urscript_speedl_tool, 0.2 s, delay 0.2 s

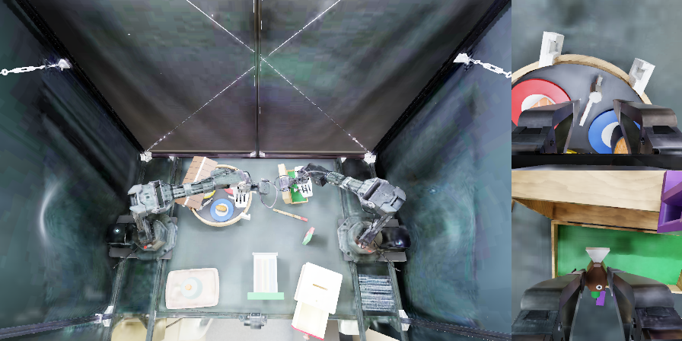R 208 1190 448, -5 100 0, -19 -1 98, 19. L -68 1094 372, 0 100 0, 0 0 -100, 37. Camera 1245, 0 91 42, 100 0 0

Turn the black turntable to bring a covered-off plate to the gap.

speedl(in_tool([0.002, 0.001, -0.001, 0.00, 0.00, 0.00]), a=5) # right
rq_move(229) # right
speedl(in_tool([0.000, -0.004, 0.034, 0.00, 0.00, 0.00]), a=5) # left
rq_move(108) # left
